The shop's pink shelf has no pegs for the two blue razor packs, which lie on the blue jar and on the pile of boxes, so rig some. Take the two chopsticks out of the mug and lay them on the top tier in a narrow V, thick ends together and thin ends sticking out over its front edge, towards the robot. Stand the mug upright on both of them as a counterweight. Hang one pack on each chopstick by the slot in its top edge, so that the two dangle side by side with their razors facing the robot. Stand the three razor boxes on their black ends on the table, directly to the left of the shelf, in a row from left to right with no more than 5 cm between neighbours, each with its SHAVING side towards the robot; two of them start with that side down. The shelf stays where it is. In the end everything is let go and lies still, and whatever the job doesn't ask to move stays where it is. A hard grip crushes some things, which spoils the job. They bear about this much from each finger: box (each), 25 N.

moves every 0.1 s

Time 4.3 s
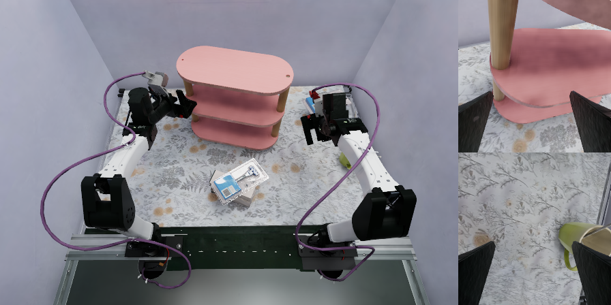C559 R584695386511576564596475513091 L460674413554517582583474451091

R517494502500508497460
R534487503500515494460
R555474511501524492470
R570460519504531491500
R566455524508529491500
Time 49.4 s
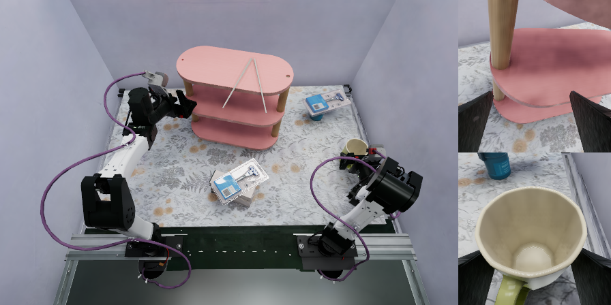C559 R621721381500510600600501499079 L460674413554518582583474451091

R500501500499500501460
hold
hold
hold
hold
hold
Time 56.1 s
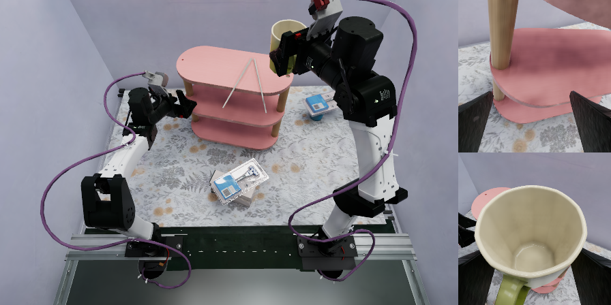C559 R533601388455509589589502546079 L460674413554518582583474451091

R501505499
R501504498
R501504498
R502501497
R502500497
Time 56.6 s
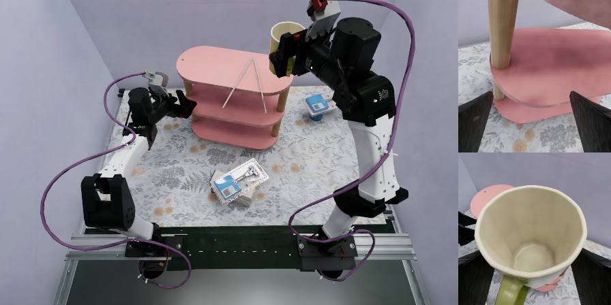C559 R533603388455510588589502546079 L460674413554518582583474451091

R501499498
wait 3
R497498506502500501490
R493495514504500502490
R487500524504500502490
R482507534504500502490
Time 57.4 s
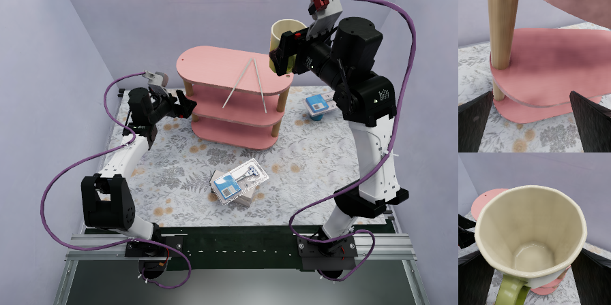C559 R533601388455507589589501545079 L460674413554518582583474451091

R477518544
R474530550499500500490
R474532551
R474529550499500500490
R475527548
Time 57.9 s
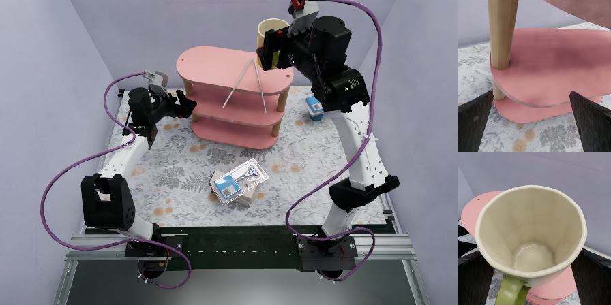C559 R526610402455508589589501546079 L460674413554518582583474451091

R475525546500500500490
R476523545
R476521544
R479514539503500502490
R483507533505500503490
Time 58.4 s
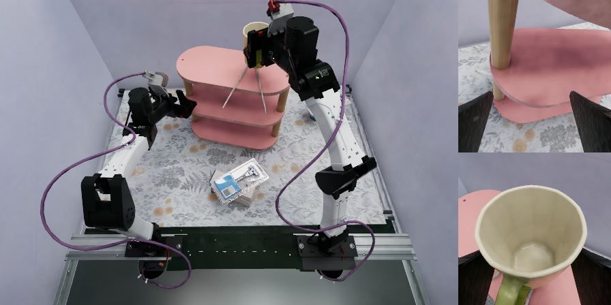C559 R518621417455513588589501546079 L460674413554518582583474451091

R489503521506500503490
R493499513506500504490
R495504509505500503490
R498509504
R500502498503500502490
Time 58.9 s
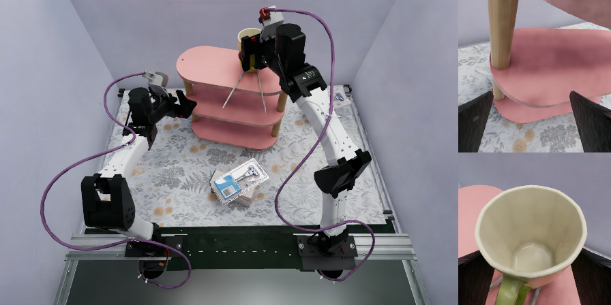C559 R516630423455513588589501545079 L460674413554518582583474451091

R502491494505500503490
R503491494504500502490
R502495496503500502490
R502496497503500502490
R502498496
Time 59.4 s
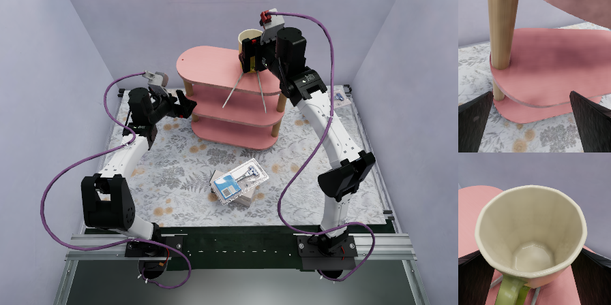C559 R516630422455511588589501546079 L460674413554518582583474451091

R502500496501500501490
R502501496
R502501497
R502501497
R501501497
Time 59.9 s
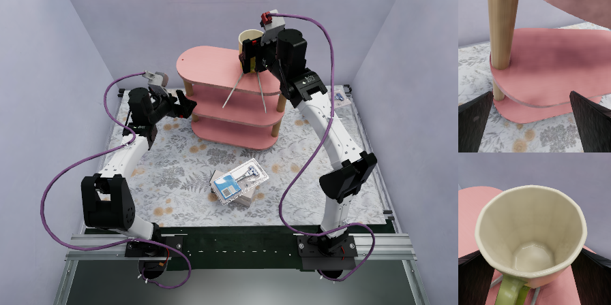C559 R516630422455510589589501546079 L460674413554518582583474451091

R501501497
R502501497
R501501498
R501501498
hold
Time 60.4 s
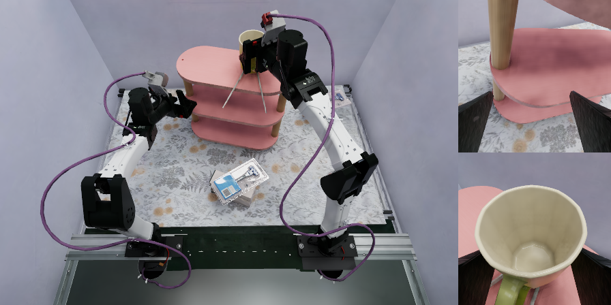C559 R516630421455510589589501545079 L460674413554518582583474451091

R500501499499500500514
R500501500499500500513
R500501500499500500513
R500505500
R499512502496500498500
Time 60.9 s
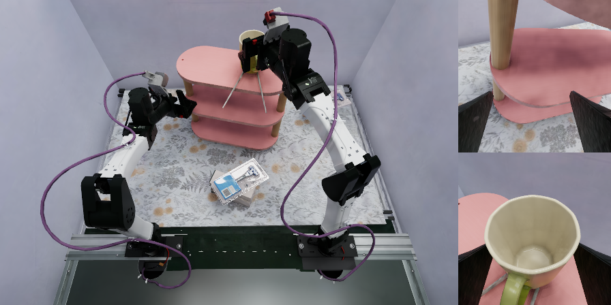C559 R517626420454506589589501546091 L460674413554518582583474451091

R498515504495500498500
R498515504495500498500
R498514504496500498500
R498513504496500498500
R498513505497500498500
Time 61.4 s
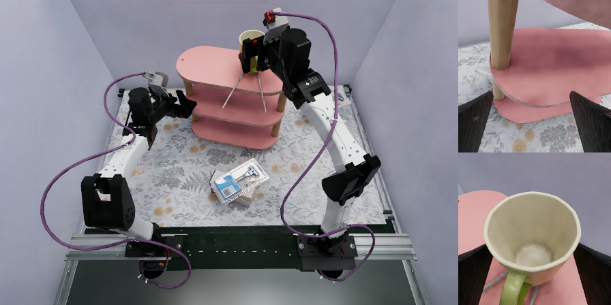C559 R517627420455507589589501546091 L460674413554518582583474451091

R498511505
R498508504
R499504502
hold
R500497499
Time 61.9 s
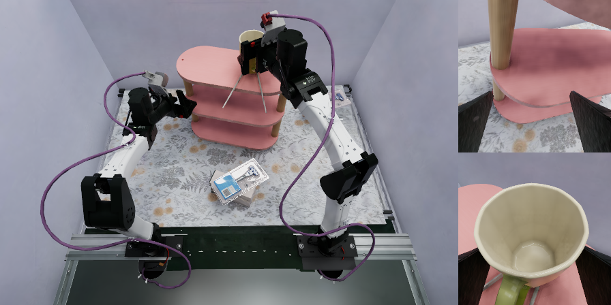C559 R516630421455511588589501545091 L460674413554518582583474451091

R500497499
R500497499
R501497499
R500497499
R500497499
R500497499
R500497499
R500497499
R504496492 L500499500
R508494485502500501500 L501499500
R515494472
R520491461501500501500
R524485455 L499504498498500501500
R525484454502500501500 L499509497496500502500
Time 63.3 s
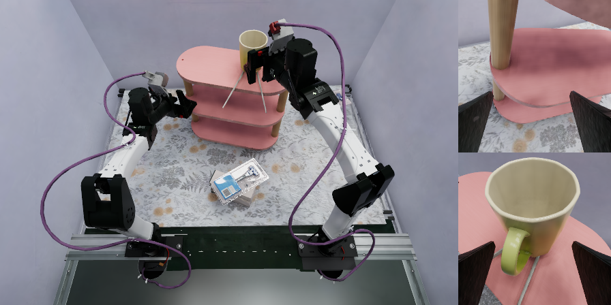C559 R522630411455512588589501545091 L460675412554518582583474451091

R526491452500500500500 L501518479491503508460
R527499451497500499500 L504527461486506513460
R528503446496499499500 L507528438482509519460
R530503440495499499500 L510525419481512522486
R528499442496497505500 L512523411481513524491
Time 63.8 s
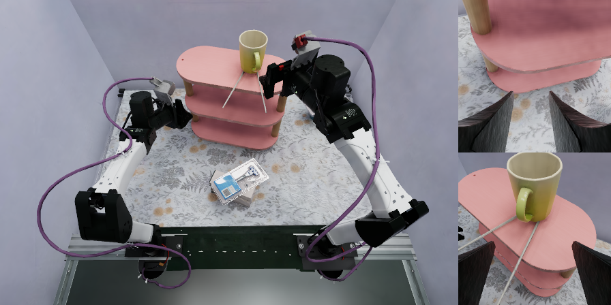C559 R532623390455508589589501546091 L463679397556537574583480447040

R525495446497495510500 L510526410480512525500
R523508469496494519469 L507529413478511525500
R523522490494493526469 L504529416478510526500
R525544513490494531477 L503523418480508525500
R525553525488494534500 L502515420482508525500
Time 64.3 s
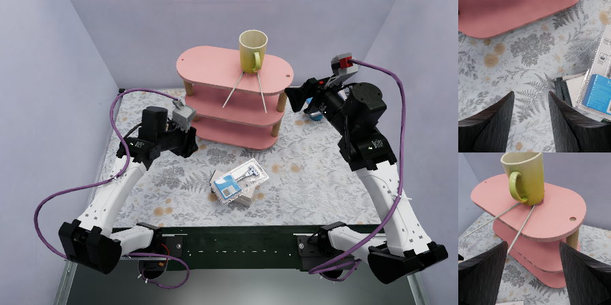C559 R546628381454499589586523545061 L469685367553565554577490437040

R525555528489494535500 L503511423484507524500
R528550526491495535500 L503508427486507523500
R529545523493496535500 L511511438487507521500
R531543523494496535500 L518513448487508519500
R532548525493496535500 L529517466488508518500
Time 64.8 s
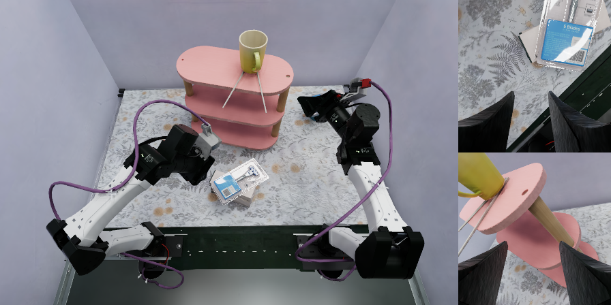C559 R561652392459494591571561536061 L478686341545582536564498424040

R534554526492496535500 L538523481487509518500
R534556524491497535500 L546530497487509519500
R535554523492497534500 L550532508487509519500
R535554522491498534500 L545528513490507516500
R536555521491499535500 L539524512492506514500
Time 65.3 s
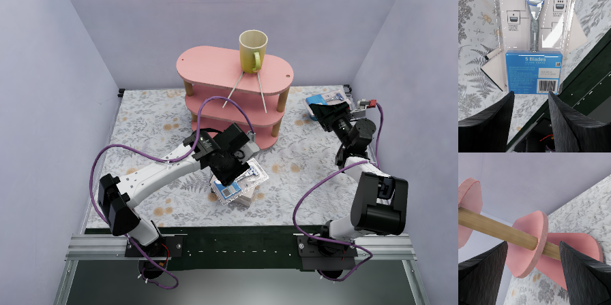C559 R577678404466493594540589522061 L499697342530594517554498416040

R537561520489499535500 L524515507494504510500
R537565520488500534500 L515507504496504507500
R534560517488501529500 L505503500498502505500
R529550516490501524500 L499501498499502504500
R521527513495501515500 L496502496499501504500
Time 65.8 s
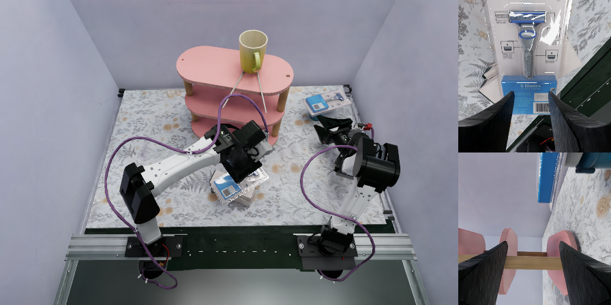C559 R590707412472500596505600501061 L506700345526595514552498415040

R516516510498500509500 L495502496499501504500
R510507504499499504500 L495502496499501504500
R507504502 L496502496498501504500
R505502500 L496502496498501504500
R504502500 L496502497499501503500
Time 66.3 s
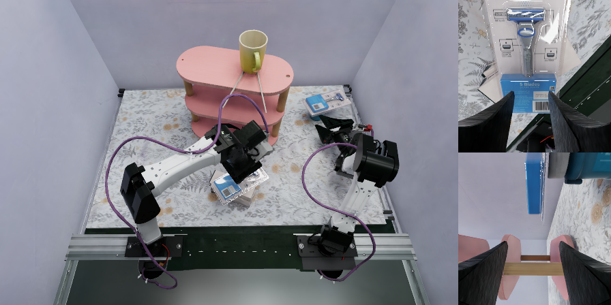C559 R592709414473499596500600501061 L506700344525596513552498414040

R504503500 L497502498
R505503500 L497502499
R504504500 L498501499
R503504500
R500503499
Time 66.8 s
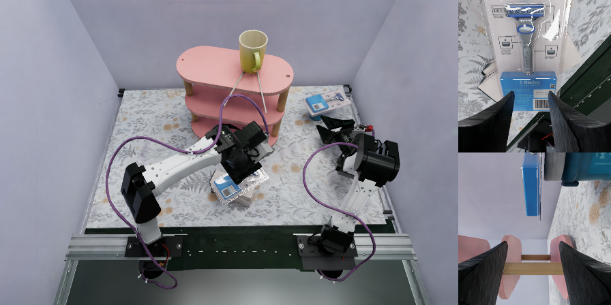C559 R594710414472500596499600500061 L505700344524596513551499414040

hold
hold
hold
hold
R500501506499501501500 L506505505501500499492
R500503511499502501500 L513509510502500497492
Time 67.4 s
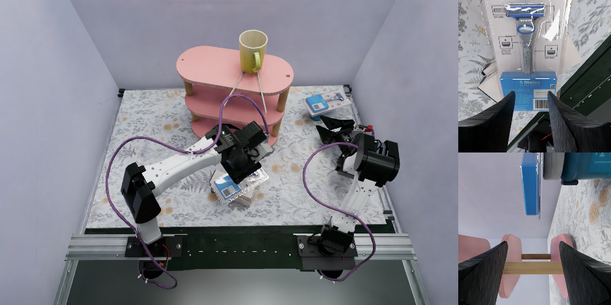C559 R594710414472499596499600500061 L505700344524596513551499414035

R499503518 L517515515502500497494
R498506523497502501500 L520521519502500497500
R496506526496502502500 L515524516
R494507528496502502500 L510522511
R494507527496502502500 L505517506501499499500
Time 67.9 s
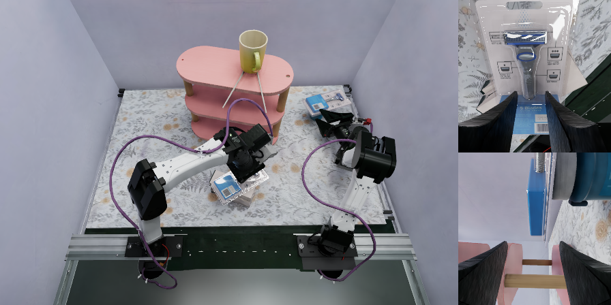C559 R594709421472498596499600502061 L509707347524596513550499414032

R495509527496502502500 L503512505
R495508523496502501500 L503508504500499499500
R495506521497502501500 L501507503
R496505515497502501500 L501504503
R496505511 L501504503
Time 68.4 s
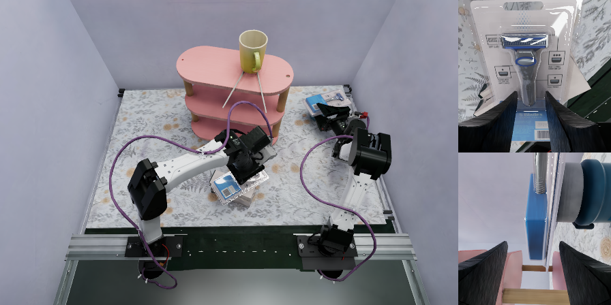C559 R593709429471497596499600503061 L509709347524596513550499413032

R497506507497501501500 L501503503
R497506505497501501500 L502502504
R497506504497501501500 L501502504
R497506503497501501500 L501501503
R497506503497501501500 L500502502
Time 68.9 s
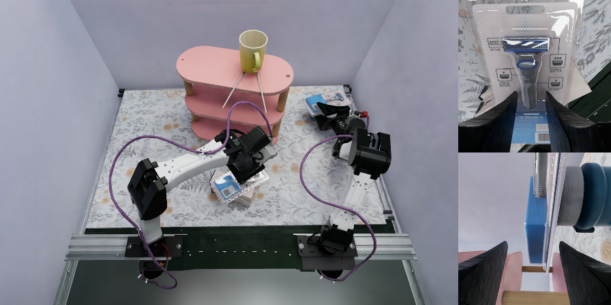C559 R593709430471497596499600502061 L510710347525596514550500414032

R497506503497501501500 L499501501
R497505503
R498504503
R499502502
hold
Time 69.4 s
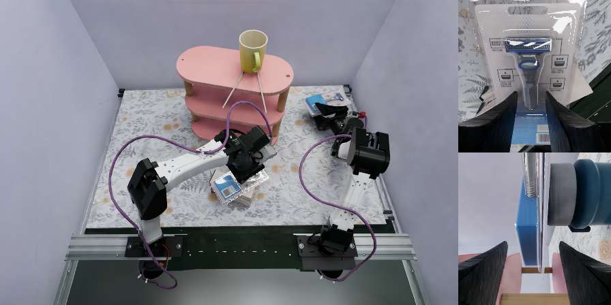C559 R592710431472500596498600500061 L509710348525596514551500414032

hold
hold
R500499499501500499492 L500501500500500501492
R500499499501500499492 L500501500500500501492
R500499499501500500484 L500500500500500500484
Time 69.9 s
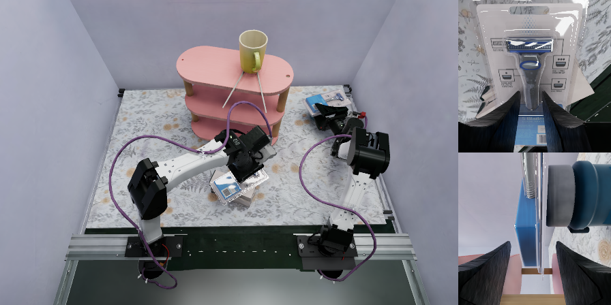C559 R592710431472500596498600500053 L509710348524596514551500414025

R500499499501500500484 L501500499500500500484
R500499499501500499484 L500500499500500500486
R500499499501500499484 L499501498499500501489
R500499499501500500484 L499501498499500501489
R500499499501500500484 L499501498499500501493
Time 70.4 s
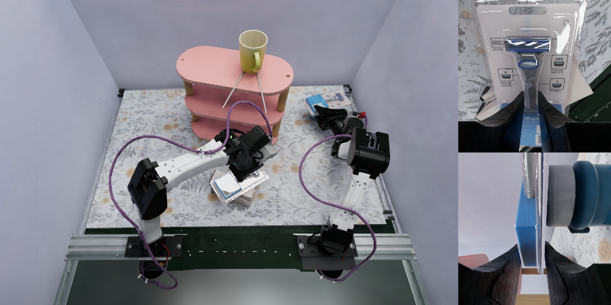C559 R592710431472500596498600500023 L510710348525596515551500414015

R500500499501500500485 L499501498499500501494
R500499499501500500486 L499501498499500501494
R500499499501500500487 L499501498
R500499499500500500492
R500498499500500500492
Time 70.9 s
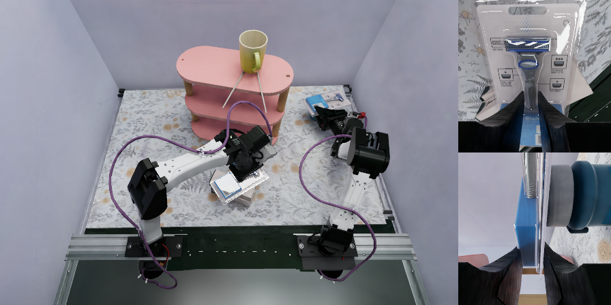C559 R592711431472500596498600500020 L510710348525596514551500414015

R500499499500500500492
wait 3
R499494497499500500490 L493495496499500502490
R499489495497500500490 L487489492498500503490
R497474490500499497490 L484478493501499503490
R496460486503498493490 L483468495504498501490
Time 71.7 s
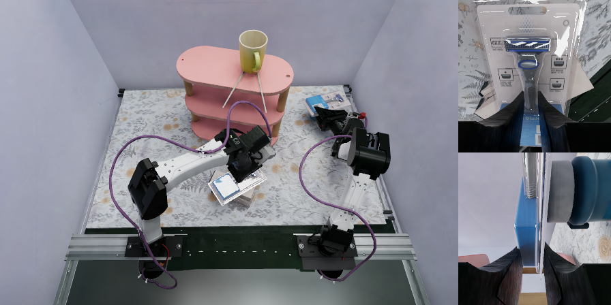C559 R592710430473501596498600498020 L507709346521597512551500414015

R490452473512496483490 L487456503515497497490
R485449462521494473490 L492446512525495492490
R478460448524492466490 L495433517537494486490
R475469442526490462490 L498428517544494483490
R476474440526490461490 L498430515547494482490
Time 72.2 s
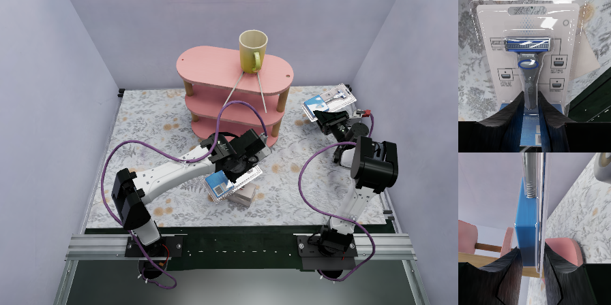C559 R584698414465495594524596514020 L503697347523590536553519418015

R477475439526490461490 L499432516548493482490
R479477440525491462490 L500432516548492481490
R478480440524491462490 L500430516547492480490
R478484440522490463490 L500428516546491476490
R479490440520490464490 L499426515544491473490
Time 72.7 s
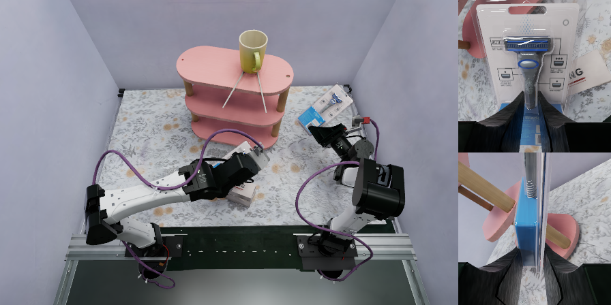C559 R574691391452489587556573541020 L502683346533561572558547433015

R479497440517490466490 L497427515541490468490
R479505440513490467490 L495427514539490465490
R478510439510489469490 L491430515535490460490
R479512439508489470490 L487431515532490456490
R479511440508490471490 L483435516529490452490
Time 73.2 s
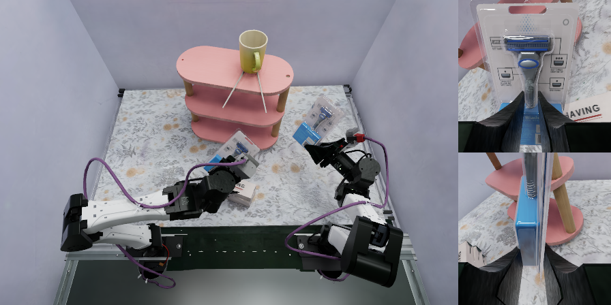C559 R565684368438490578572533561020 L500673350541522588573550453015

R478510442509490472490 L479437517527491448490
R476507451510488475490 L474444518525491446490
R473505459510486478490 L467449520523491444490
R467501473509482484490 L466456521522492447490
R461491480511478488490 L467461520521493450490
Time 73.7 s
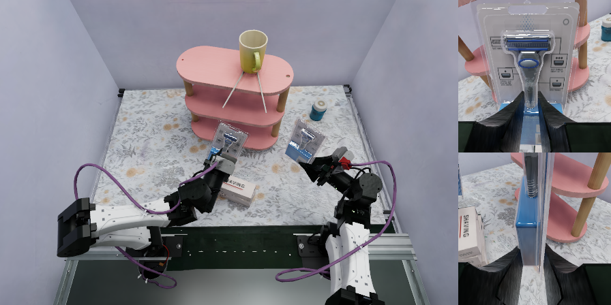C559 R554681351425493566566496575020 L495670357534490593592524469015

R455483489512471493490 L476469520518495459490
R452480496512467497490 L485477519515498468490
R451490505506465500490 L493477517512500477490
R451497508501465502490 L498477515510502482490
R460498512499472502490 L501476514508503486490
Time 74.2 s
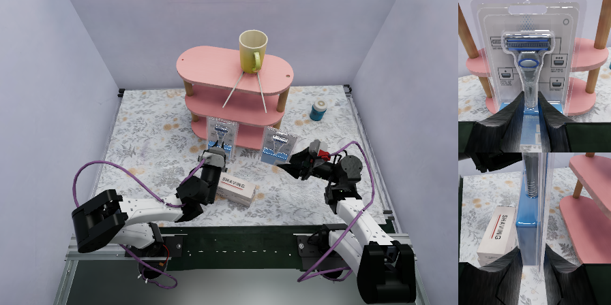C559 R536684351405494531531497595020 L492674366525478594597509477015

R469497515498479502490 L504475515507503488490
R482493518500488501490 L504471513508502488490
R490491520501494500490 L504466512508502488490
R495493521 L502466507508502488490
R496495521 L499464504509502488490
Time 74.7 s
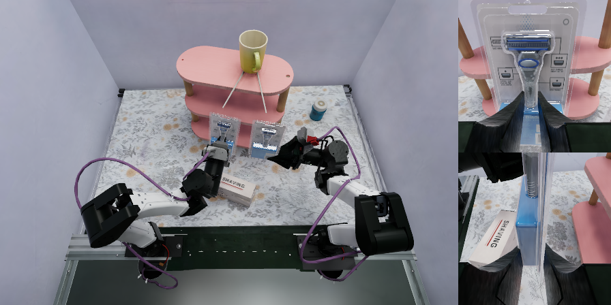C559 R530684358402494519519499598020 L494676372524479595597510477015

R496498519498498500490 L498465501508501488490
R497498517 L498467500508501489490
R497497512 L497466499508501489490
R498496509 L497466499508501489490
R498496506 L497467498508501489490
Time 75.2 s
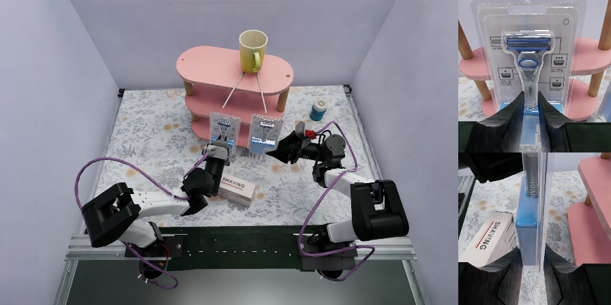C559 R529685364402493519519500598020 L494675373524479595597509477015

R498497504 L497467498508501489490
R499497503497499499490 L496469498508501489490
R499497503497498499490 L496474498507501491490
R499497503497498499490 L496481498505501493490
R499496502 L497486498503501496490
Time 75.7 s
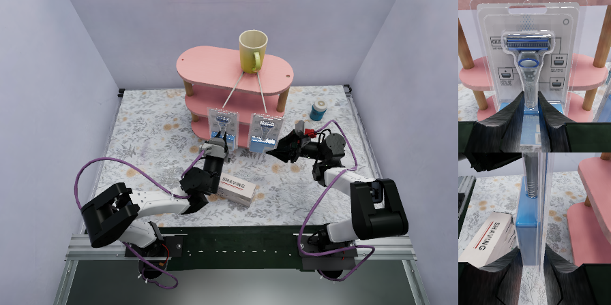C559 R529684364402494518518499598020 L494669373523471593597502477015

R499498502 L498492498
L499497499
R500502500 L501502500
L501505501
L501505501
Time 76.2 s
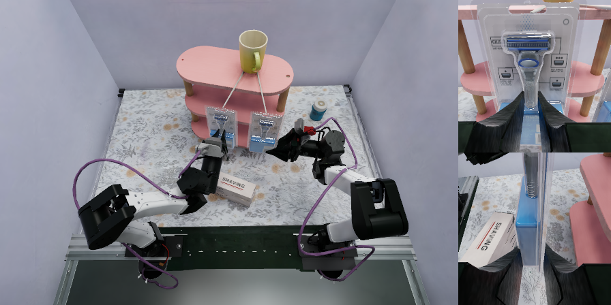C559 R529684365402495517517503598020 L493666372523469592597500476015

L501505501
L501505501
L501505501
L501504500
L501503500
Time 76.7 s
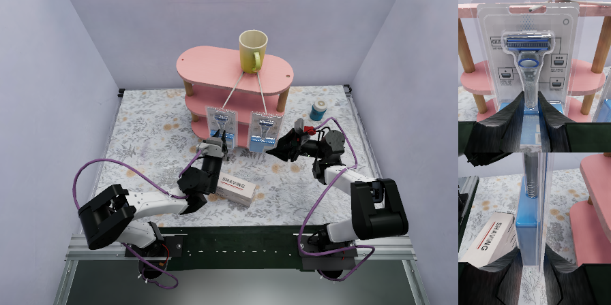C559 R529684365402495517517503598020 L493666372523470593597501476015

L501502500
hold
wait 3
L501501500
hold
L501501501
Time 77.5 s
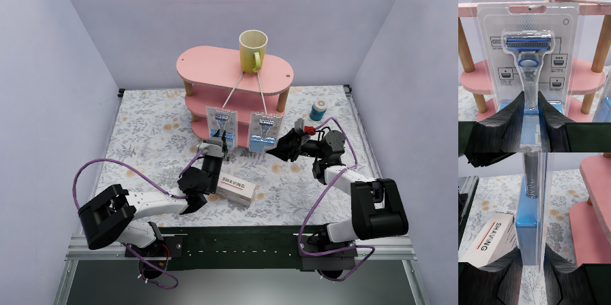C559 R529684365402495517517502598020 L494667372523470593597501476015

hold
hold
hold
hold
hold
hold
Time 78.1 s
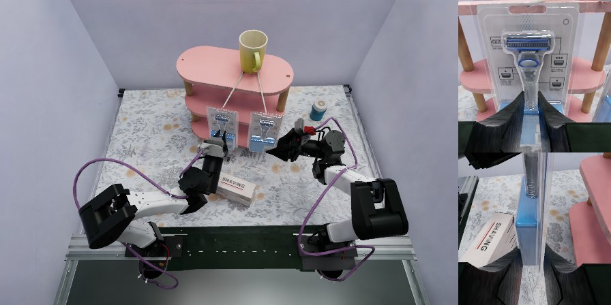C559 R529684365402495517517502598020 L494667373523471593597502476015

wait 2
L501498501
L501498502501500499490
L501498502
hold
L499498501
L499497500
L499497500
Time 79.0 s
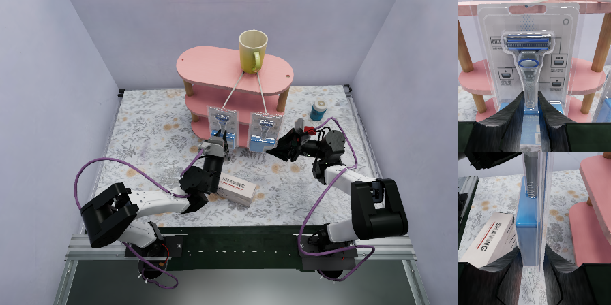C559 R529684365402495517517502598020 L494667373523471593597501476015

L499498500
hold
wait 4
L501500501
L501501502
L502500503
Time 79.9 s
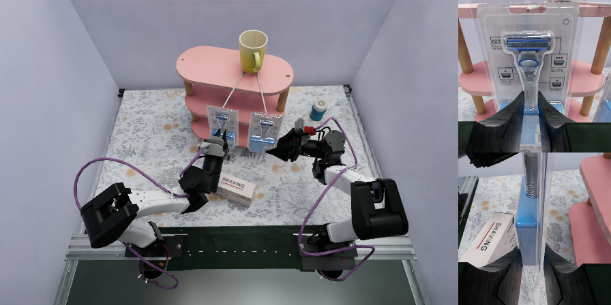C559 R529684365402495517517502598020 L494666373523470592597501476015

L503501505
L503501505
L503501505
L502501503
L502500502
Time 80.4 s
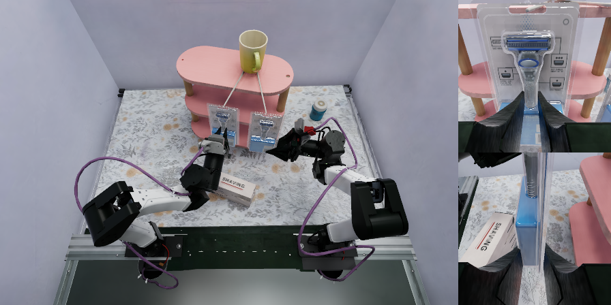C559 R529684365402495517517502598020 L495666375523469592597501476014

L501501502
L501501501
L501502501
L501502501
L501502501
L501502501
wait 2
L502501502
L503501503
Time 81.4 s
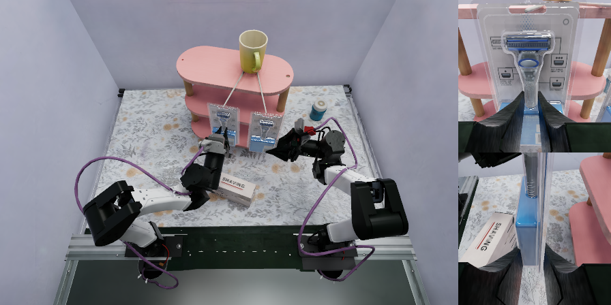C559 R529684365402495517517502598020 L495666375523469592597500476014

L504500506
L505500507
L504500509
L505500509
L504500509
